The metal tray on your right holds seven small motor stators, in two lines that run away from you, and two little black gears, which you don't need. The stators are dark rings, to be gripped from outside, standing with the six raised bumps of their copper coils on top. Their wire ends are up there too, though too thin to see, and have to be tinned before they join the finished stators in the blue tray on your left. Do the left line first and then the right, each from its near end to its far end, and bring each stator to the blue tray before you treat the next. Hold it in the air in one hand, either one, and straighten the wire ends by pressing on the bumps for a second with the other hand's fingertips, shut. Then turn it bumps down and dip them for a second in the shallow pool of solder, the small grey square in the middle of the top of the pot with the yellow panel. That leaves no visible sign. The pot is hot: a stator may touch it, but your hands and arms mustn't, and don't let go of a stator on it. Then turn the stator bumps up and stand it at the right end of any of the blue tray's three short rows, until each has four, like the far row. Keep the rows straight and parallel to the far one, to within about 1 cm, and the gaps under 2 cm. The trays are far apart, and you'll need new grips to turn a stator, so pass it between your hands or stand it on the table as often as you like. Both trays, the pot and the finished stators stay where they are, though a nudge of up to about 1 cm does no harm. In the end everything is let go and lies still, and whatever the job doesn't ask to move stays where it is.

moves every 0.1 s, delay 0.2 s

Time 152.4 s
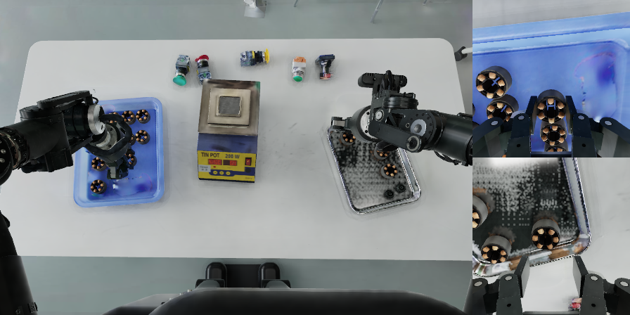C573 R565703327501595532400498509049e583593273 L428710309501600501501499600035e417595275

R503502500 L498502500
R502501500 Le505499502
R502500501 Le505499502
R502500501
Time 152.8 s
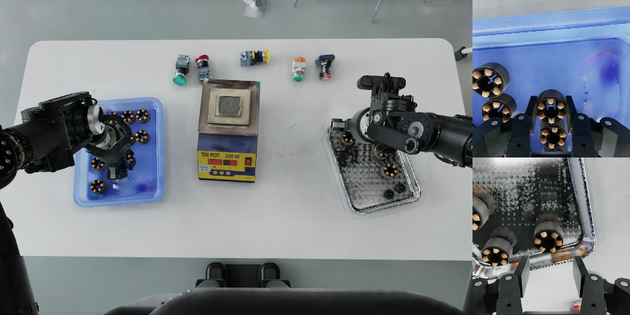C573 R565704327502595532400499509049e583594273 L427712309501600500499500600035e417597275

R502500501
hold
hold
hold
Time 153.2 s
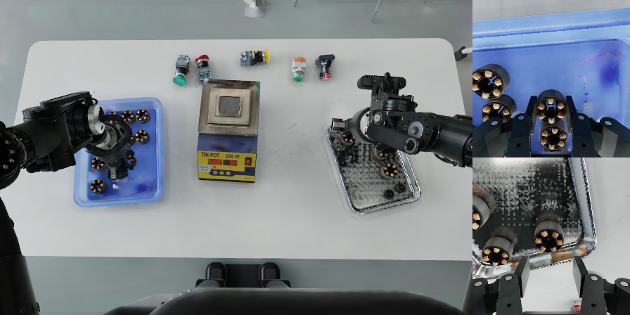C573 R566704327502595532400499509049e583594273 L427712309501600500499500600035e418596275

hold
hold
R501508495 L501499500500500500514
R502515490 L501499500500500500511
